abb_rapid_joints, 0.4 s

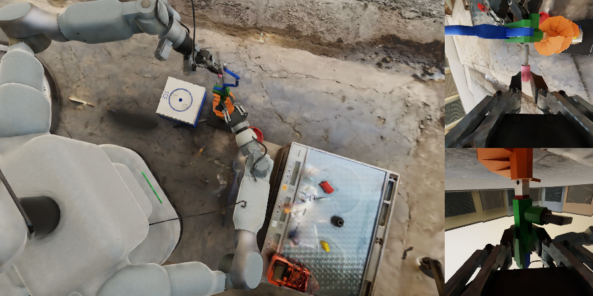R joints -21 60 -42 70 -128 -22 41, 490 118 357, 14 99 1, -99 14 0, 26. L joints 31 -25 8 -102 20 -28 47, 516 187 393, 39 -59 -70, -43 56 -71, 13. Camera 319 -126 1253, 6 9 -99, 83 -56 0
T_ROB_R: MoveAbsJ [-21.3,59.6,-42.1,70.0,-127.9,-22.4,41.1], vmax, fine, tool0;
T_ROB_R: g_MoveTo 26.0;
T_ROB_L: MoveAbsJ [30.8,-25.2,7.8,-101.8,19.6,-27.8,47.3], vmax, fine, tool0;
T_ROB_L: g_MoveTo 13.4;

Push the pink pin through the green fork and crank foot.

T_ROB_R: g_MoveTo 0.0;
T_ROB_L: MoveAbsJ [30.8,-25.3,7.9,-102.1,19.3,-27.7,47.3], vmax, fine, tool0;
T_ROB_L: g_MoveTo 0.0;
